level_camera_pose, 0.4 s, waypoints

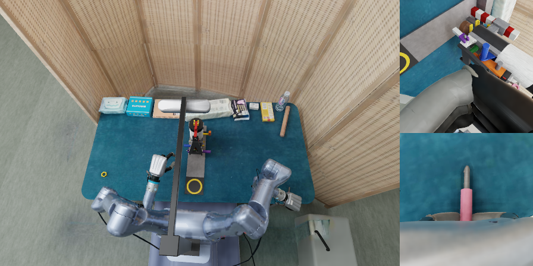R 513 1311 250, 10 91 40, 95 3 -32, 14, tips -9 104 113, -23 115 143, -29 85 92, -45 83 82, -60 78 70. L -137 1105 413, 71 52 47, 6 -71 70, 30, tips -2 93 115, 16 118 144, 19 65 66, 34 65 59, 50 71 53. Camera 1322, 0 89 46, 100 0 0
R628828312510591540595503468014t500500500i500500500m500500500r500500500l500500500 L466776353571552547506429570030t500500500i500500500m500500500r500500500l500500500

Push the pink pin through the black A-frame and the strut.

R627820314505589545596508474000 L466776355576557531510442581035t500500499i500499500
